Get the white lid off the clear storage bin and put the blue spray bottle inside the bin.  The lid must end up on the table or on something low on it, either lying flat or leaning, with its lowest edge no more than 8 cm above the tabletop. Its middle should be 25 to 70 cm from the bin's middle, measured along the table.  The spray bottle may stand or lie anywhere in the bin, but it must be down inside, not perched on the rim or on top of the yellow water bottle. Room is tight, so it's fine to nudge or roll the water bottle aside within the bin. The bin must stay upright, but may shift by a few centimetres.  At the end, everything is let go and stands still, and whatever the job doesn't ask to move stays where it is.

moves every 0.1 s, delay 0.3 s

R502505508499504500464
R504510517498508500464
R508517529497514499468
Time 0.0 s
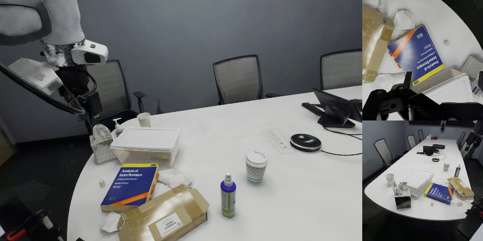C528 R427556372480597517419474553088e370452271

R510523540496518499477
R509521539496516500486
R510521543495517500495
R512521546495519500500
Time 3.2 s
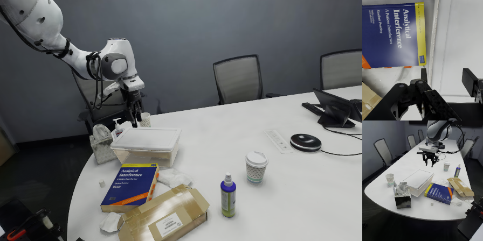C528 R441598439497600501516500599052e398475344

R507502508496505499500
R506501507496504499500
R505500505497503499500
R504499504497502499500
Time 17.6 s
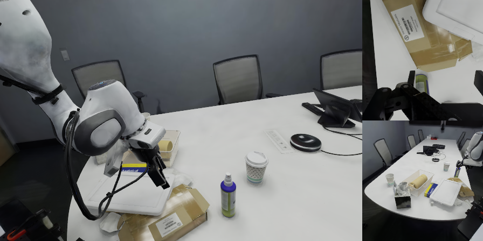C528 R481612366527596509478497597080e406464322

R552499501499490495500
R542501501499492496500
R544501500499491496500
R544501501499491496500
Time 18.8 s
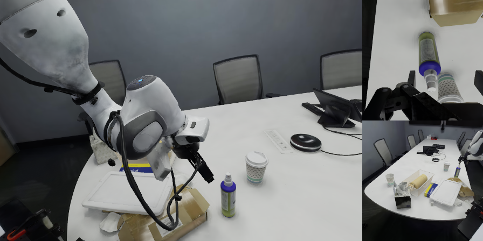C528 R511607365535592516461498592080e422470314

R517504501498496499500
R516504501498496499500
R517504501498496499500
R517504500498496499500
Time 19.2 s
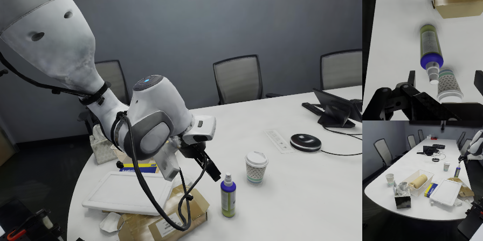C528 R514607365535592518459498591080e424471313

R515504499498496499500
R512505499498497500500
R509505500498497500500
R508505500498497500500
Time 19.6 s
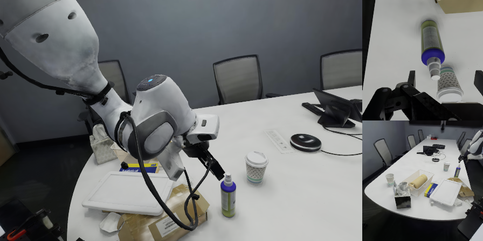C528 R517606365536591519457499590080e425472313

R507505500
R508505500
R507504500
R505504500
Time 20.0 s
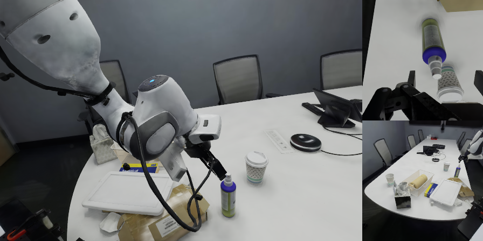C528 R518606365536591519456499590080e426472312

R502502500
hold
hold
R498499500
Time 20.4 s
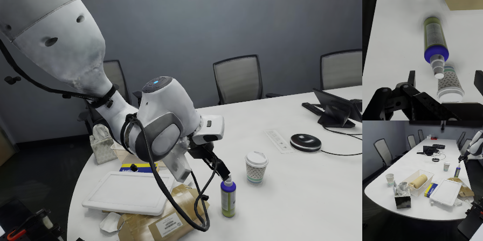C528 R520608365536591518454501589080e427473312

R498499499
R498499499
R498499499
R498499499
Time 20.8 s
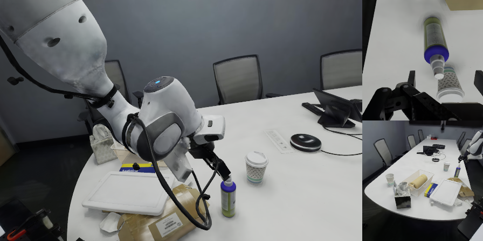C528 R520608365536592518454501589080e428474312

R498499499
R498499499
R503511502
R508524504
R514537507
R520546510
R524547512
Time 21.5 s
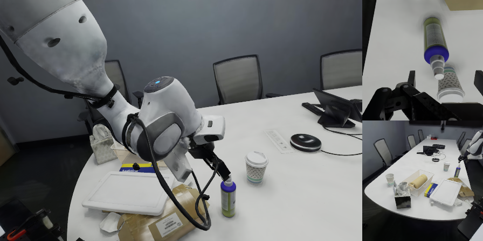C528 R520609365536592518454500589080e428475313

R523538512
R522532513502500497500
R520526512502500497500
R519522511502500496500
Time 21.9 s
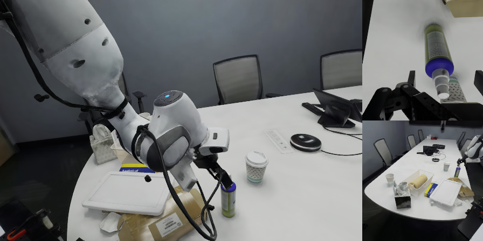C528 R522621366533593517454500589080e434482315

R517520510502500496500
R515518509502500496500
R513514508501500497500
R512512507501500497500
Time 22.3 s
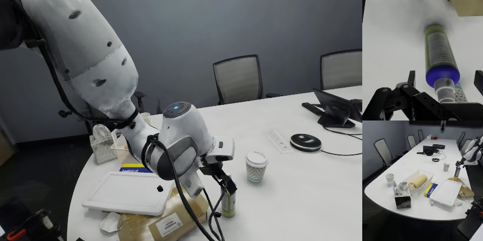C528 R525627368533593517454500589080e438488317

R512511507501501497500
R512511506501501497500
R511512506501500497500
R510510506501500497500
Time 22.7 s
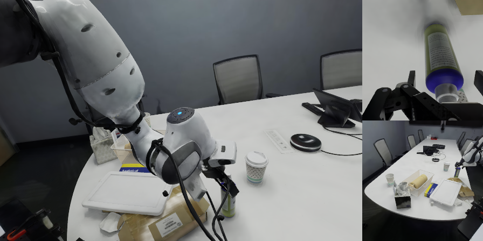C528 R527630369533593517454500589080e440492318

R509508505501500497500
R508506505501500497500
R507504504501500497500
R507503504501500497500
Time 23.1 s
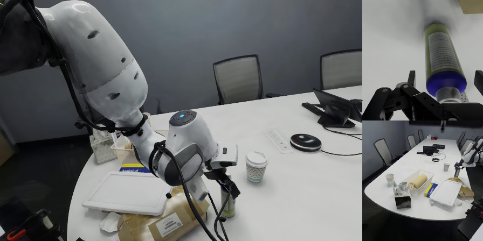C528 R528633369533593517454500589080e441494319

R505503504
R504502503
R502502501
hold
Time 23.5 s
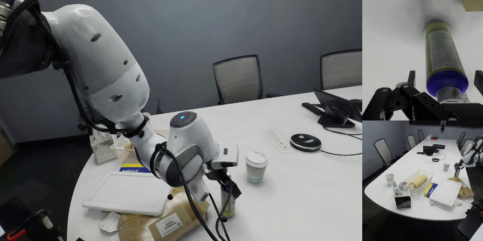C528 R529633370535592517454500589080e441495320

hold
hold
hold
hold
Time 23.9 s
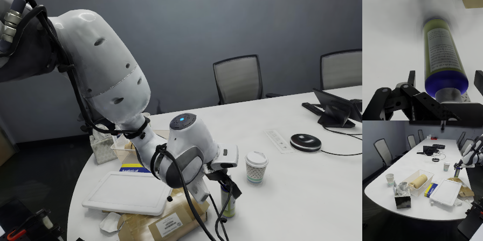C528 R530634371536592518455500589080e441496321

hold
hold
R499499500500500500460
R499499500500500500460
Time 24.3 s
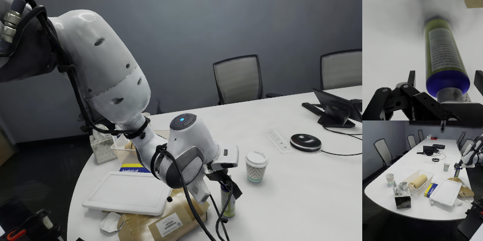C528 R530634370536592518454501589080e441496321

R499499500500500500460
R499499500500500500460
R499499500500500500460
R499499500500500500460
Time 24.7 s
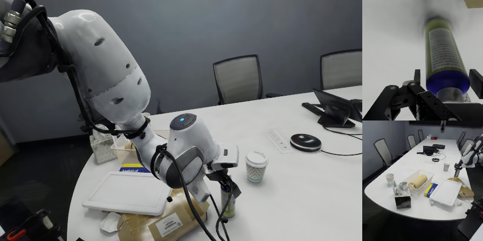C528 R530634370536592518454501589063e441496321

R499499500500500500460
R499499500500500500460
hold
hold
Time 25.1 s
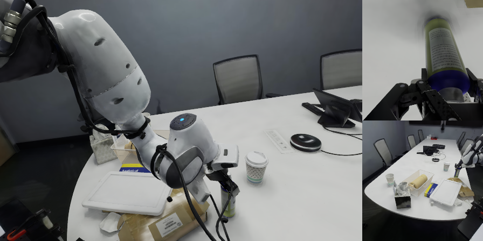C528 R530634370536592518454501589051e441496321

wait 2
R499486500
R499473500
R499450500
R497432499
R494419498
R491414495499500503490
R481420499499499504490
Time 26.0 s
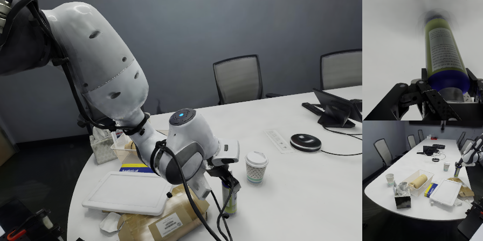C528 R532628371538591519454501589051e439493320

R472429503499498503490
R461451511498495503490
R454470517498493503490
R452483520498491503490
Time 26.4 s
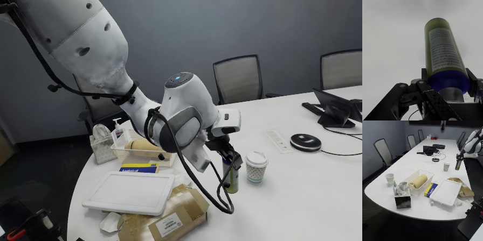C528 R531602374538590520454500589051e430478315

R453491522498491503490
R456494523498491502490
R458494523498491501490
R469493516498494500490
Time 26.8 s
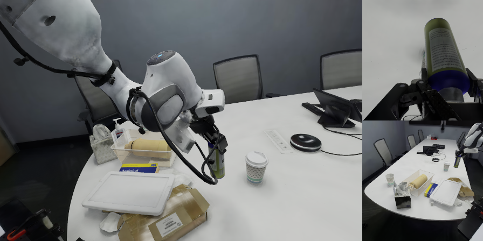C528 R520596380535591522448499585051e424471313

R470492517499494500490
R470491518499493499490
R466492522500493499490
R473492517500494499490
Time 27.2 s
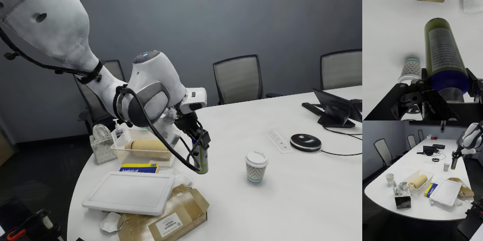C528 R508596388532592524441499581051e420468315

R471492519500494498490
R470491520500493498490
R466491524500492498490
R474492517500494498490
